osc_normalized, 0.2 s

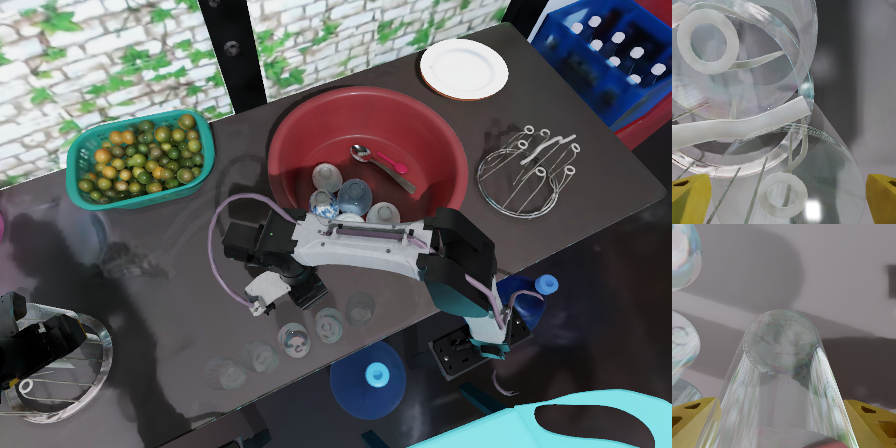R 247 -10 81, -2 -2 -100, 98 21 -2, 62. L 291 417 161, 21 0 -98, 16 -99 4, 79. Camera 41 4 808, 37 -17 -91, -41 -91 0

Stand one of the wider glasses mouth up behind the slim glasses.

[0.000, 0.000, 0.000, 0.000, 0.000, 0.000, -0.08, 0.000, 0.003, 0.005, 0.000, 0.000, 0.000, -0.68]
